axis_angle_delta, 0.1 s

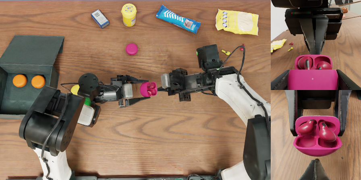R 305 -58 123, 3 84 -55, 98 9 19, 0. L 298 -8 137, 10 -100 -2, -97 -9 -22, 49. Camera 31 31 906, 33 -1 -94, -1 -100 1

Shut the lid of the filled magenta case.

right position: 0.1 0.2 0.5; rotation: 0.96 -0.19 0.22 1.8
left position: 0.0 0.0 0.0; gripper: 4.2
